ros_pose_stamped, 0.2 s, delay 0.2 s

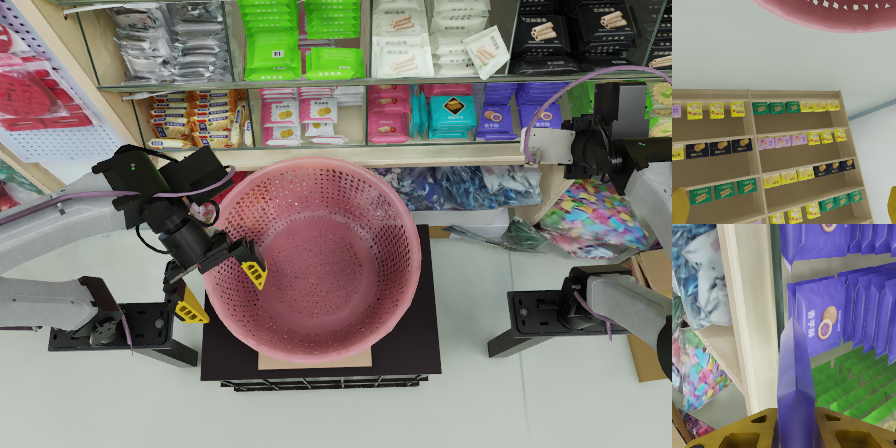R 273 -395 127, 56 0 -83, 83 -2 56, 13. L 5 160 187, -63 -46 -62, 47 -87 17, 87. Camera -173 -3 979, 34 1 -94, -3 -100 -2
right_pose: {position: {x: 0.2729, y: -0.3951, z: 0.1273}, orientation: {x: 0.684, y: 0.669, z: 0.209, w: 0.204}}
right_gripper: {position: 0.0129}
left_pose: {position: {x: 0.0047, y: 0.1598, z: 0.1869}, orientation: {x: 0.882, y: 0.186, z: -0.396, w: 0.178}}
left_gripper: {position: 0.0874}

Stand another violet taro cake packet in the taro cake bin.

right_pose: {position: {x: 0.2779, y: -0.3973, z: 0.1316}, orientation: {x: 0.676, y: 0.667, z: 0.220, w: 0.223}}
right_gripper: {position: 0.0100}
left_gripper: {position: 0.0883}
